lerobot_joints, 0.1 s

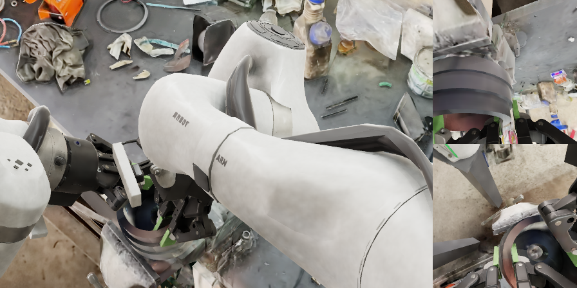R joints 52 1 -20 -127 32 116 -109, 363 48 229, -34 35 -87, 81 59 -8, 18. L joints -42 -16 22 -154 -72 158 -82, 454 101 219, 35 -59 -73, 80 59 -9, 18. Camera 68 -66 956, 53 7 -85, 14 -99 0
{"right_j1.pos": 51.9, "right_j2.pos": 0.6, "right_j3.pos": -20.1, "right_j4.pos": -127.0, "right_j5.pos": 32.4, "right_j6.pos": 116.3, "right_j7.pos": -109.2, "right_grip.pos": 20, "left_j1.pos": -41.8, "left_j2.pos": -16.4, "left_j3.pos": 21.5, "left_j4.pos": -153.7, "left_j5.pos": -71.8, "left_j6.pos": 158.4, "left_j7.pos": -82.1, "left_grip.pos": 21}

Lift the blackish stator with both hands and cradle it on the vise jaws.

{"right_j1.pos": 51.8, "right_j2.pos": 0.9, "right_j3.pos": -20.0, "right_j4.pos": -127.3, "right_j5.pos": 33.0, "right_j6.pos": 116.7, "right_j7.pos": -109.8, "right_grip.pos": 0, "left_j1.pos": -41.9, "left_j2.pos": -15.8, "left_j3.pos": 22.0, "left_j4.pos": -153.7, "left_j5.pos": -73.0, "left_j6.pos": 158.4, "left_j7.pos": -80.8, "left_grip.pos": 0}
